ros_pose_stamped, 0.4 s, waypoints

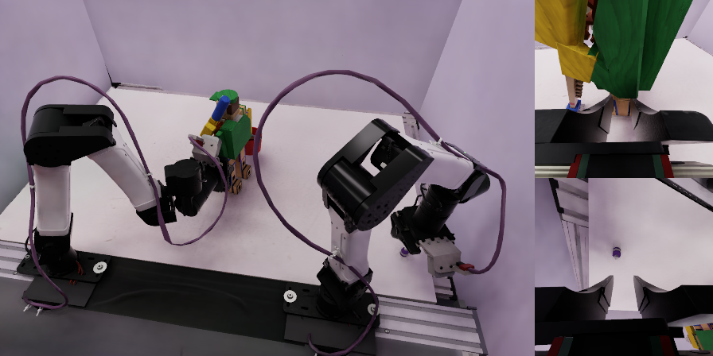R 168 -465 69, 0 2 -100, -33 94 2, 41. L 295 -8 102, 98 -19 -2, -19 -98 0, 32. Camera -346 -219 727, 70 11 -71, 15 -99 0
right_pose: {position: {x: 0.1684, y: -0.4647, z: 0.0690}, orientation: {x: -0.169, y: 0.986, z: 0.012, w: 0.003}}
right_gripper: {position: 0.0414}
left_pose: {position: {x: 0.2953, y: -0.0075, z: 0.1020}, orientation: {x: 0.710, y: -0.068, z: 0.698, w: 0.068}}
left_gripper: {position: 0.0318}

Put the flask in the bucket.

right_pose: {position: {x: 0.1621, y: -0.4647, z: 0.0716}, orientation: {x: -0.172, y: 0.985, z: 0.009, w: -0.003}}
right_gripper: {position: 0.0416}
left_pose: {position: {x: 0.2930, y: 0.0000, z: 0.0848}, orientation: {x: 0.723, y: -0.087, z: 0.685, w: 0.036}}
left_gripper: {position: 0.0199}
